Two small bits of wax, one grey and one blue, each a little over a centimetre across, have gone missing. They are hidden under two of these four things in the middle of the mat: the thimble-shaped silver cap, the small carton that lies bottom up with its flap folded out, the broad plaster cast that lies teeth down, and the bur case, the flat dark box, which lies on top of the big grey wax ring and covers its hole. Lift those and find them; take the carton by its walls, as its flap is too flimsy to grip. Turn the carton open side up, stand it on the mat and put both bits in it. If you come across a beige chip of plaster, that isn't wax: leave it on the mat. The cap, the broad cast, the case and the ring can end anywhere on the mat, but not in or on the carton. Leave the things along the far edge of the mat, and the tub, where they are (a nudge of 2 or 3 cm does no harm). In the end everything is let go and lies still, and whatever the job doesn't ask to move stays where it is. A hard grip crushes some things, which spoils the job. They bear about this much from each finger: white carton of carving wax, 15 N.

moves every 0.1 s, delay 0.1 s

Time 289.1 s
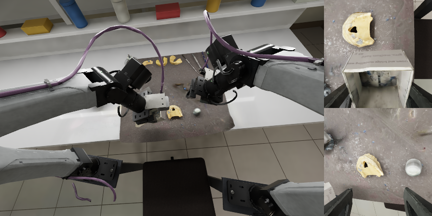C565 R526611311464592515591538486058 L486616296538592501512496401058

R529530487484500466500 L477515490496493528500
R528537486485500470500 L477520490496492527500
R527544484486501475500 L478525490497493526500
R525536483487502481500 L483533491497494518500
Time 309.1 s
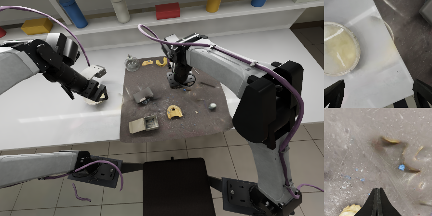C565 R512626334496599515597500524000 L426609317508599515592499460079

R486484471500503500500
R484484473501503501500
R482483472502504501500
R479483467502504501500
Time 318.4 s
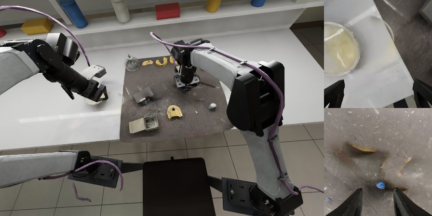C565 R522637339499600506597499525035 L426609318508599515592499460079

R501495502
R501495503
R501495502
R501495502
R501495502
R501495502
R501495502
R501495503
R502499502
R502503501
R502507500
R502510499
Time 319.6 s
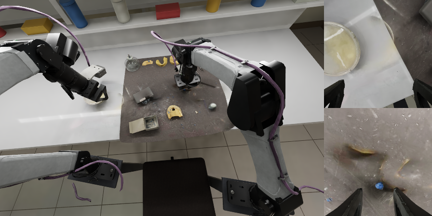C565 R522637340499600507597499525035 L426609318508599515592499460080

R502510499
R502510500
R501510501
R501510501
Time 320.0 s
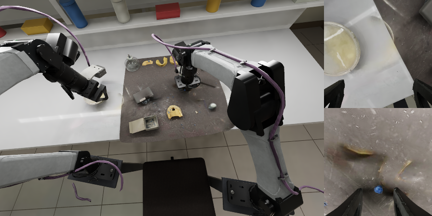C565 R522639340499600507597499526035 L426609318508599515592499460080

R501509499
R502508499
R502508498
R501508498
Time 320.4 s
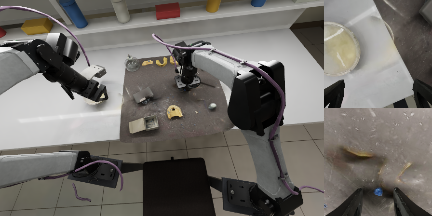C565 R522640340498600507597500526035 L426609318508599515592499460080

R501508497
R501508497
R501508497
R501508497
R502508497500501500495
R501508497500501500495
R501508497499500500492
R501508498499500499492
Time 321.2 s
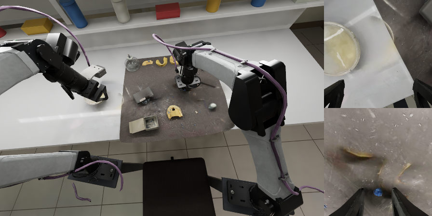C565 R522640340498600508597500525030 L426609318508599515592499460080

R501508497499500499492
R502508498499501499492
R501508497499501499492
R501508497499500499492
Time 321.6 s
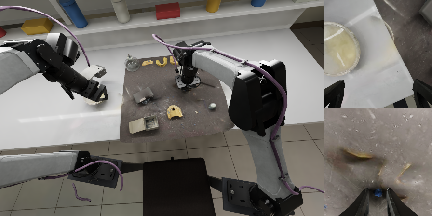C565 R522640340498600508597500525018 L426609318508599515592499460080

R501508497499500499493
R501508497499500499494
R501508497499501499495
R501508496498500499495
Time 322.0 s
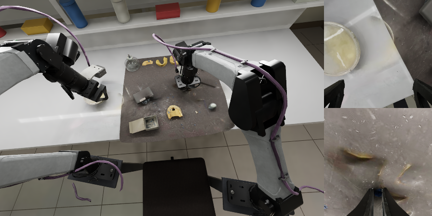C565 R522640341497600508597500525009 L426609318508599515592499460080

R501508496498500499495
R501508497499500499495
R501508497499500499506
R501508497
R501508496
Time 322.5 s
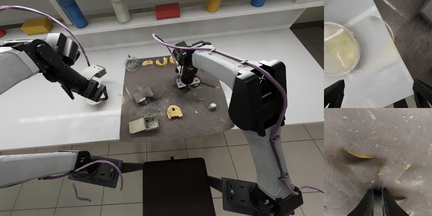C565 R522640341497600508597500525009 L426609318508599515592499460080

R501508497
R501508497
R501508497
R501508496
R501508496
R501493496
R501477497
R499459494
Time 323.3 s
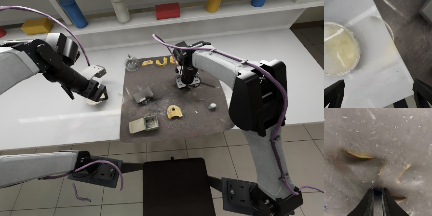C565 R522639340498600508597500525009 L426609318508599515592499460080

R496442494
R487450482
R481462470499501499500
R475474460
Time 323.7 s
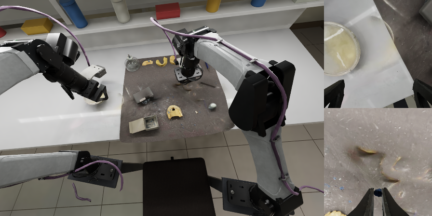C565 R521628341497600509597501525009 L426609318508599515592499460080

R469475459501501500500
R468474464504502501500
R469474468506503502500
R477476483507504502500
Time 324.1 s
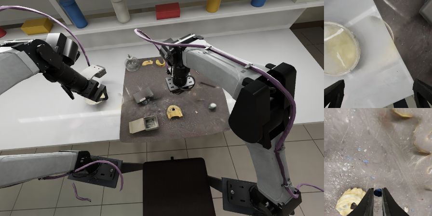C565 R511626326499600504596500528009 L426609318508599515592499460080

R476479483508504502500
R475480481508504502500
R471480474507503502500
R474478481507502503500
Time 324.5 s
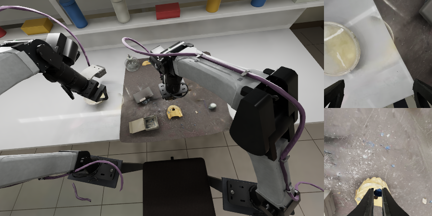C565 R504626319500600505596499527009 L426609318508599515592499460080

R473477481507503503500
R475478480507504503500
R472479475507504502500
R477479480507503502500
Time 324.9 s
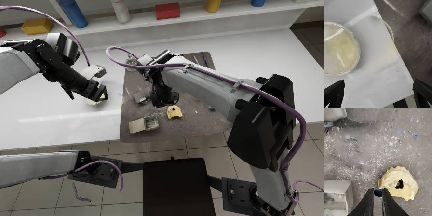C565 R496625311499600507596499527009 L426609318508599515592499460080

R475479479507503503500
R478479481507504503500
R479479482507504503500
R479478483507503503500
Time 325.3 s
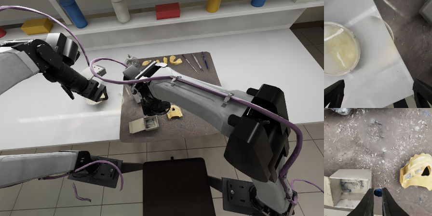C565 R488625303499600509596499527009 L426609318508599515592499460080

R484478487506503503500
R488482492506503503500
R491485497506503503500
R492488498506503503500
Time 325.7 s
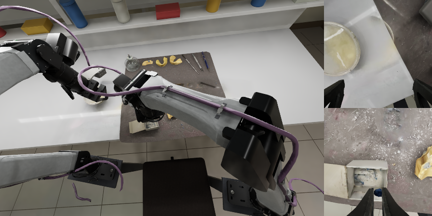C565 R483625298499599510596499527009 L426609318508599515592499460080

R492490497505502503500
R493491496505502502500
R492490497505502502500
R492491497505501502500
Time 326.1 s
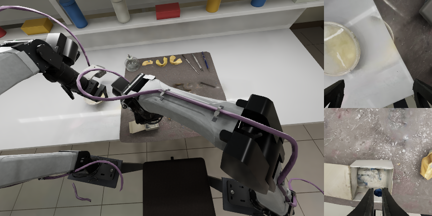C565 R482626296498599511597499526009 L426609318508599515592499460080

R493492497505501502500
R496492498504501501500
R497490500504502501500
R497488501504502502500
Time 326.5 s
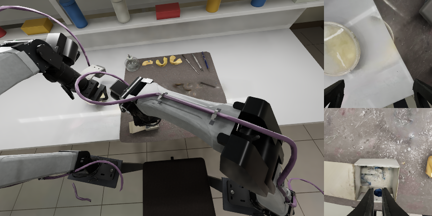C565 R480627295498599512597499526009 L426609318508599515592499460080

R497488501504501502500
R497488501504501502500
R498488501504501501500
R498488501504501501500
